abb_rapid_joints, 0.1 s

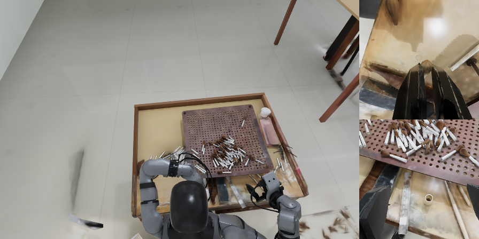R joints 38 -63 -98 -35 72 80 52, 169 -272 160, 73 33 -60, 41 -91 -1, 80. L joints -115 29 -84 -15 4 -44 -70, 164 -36 43, 8 -9 -99, 79 61 0, 9. Camera -111 25 1011, 57 2 -82, 1 -100 -2
T_ROB_R: MoveAbsJ [38.3,-63.4,-97.8,-34.7,71.6,80.0,51.9], vmax, fine, tool0;
T_ROB_R: g_MoveTo 79.8;
T_ROB_L: MoveAbsJ [-114.5,29.3,-84.4,-14.7,4.3,-43.8,-69.6], vmax, fine, tool0;
T_ROB_L: g_MoveTo 8.7;

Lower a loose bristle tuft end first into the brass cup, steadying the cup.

T_ROB_L: MoveAbsJ [-114.8,29.5,-83.7,-15.2,4.4,-43.6,-69.6], vmax, fine, tool0;
T_ROB_L: g_MoveTo 5.4;
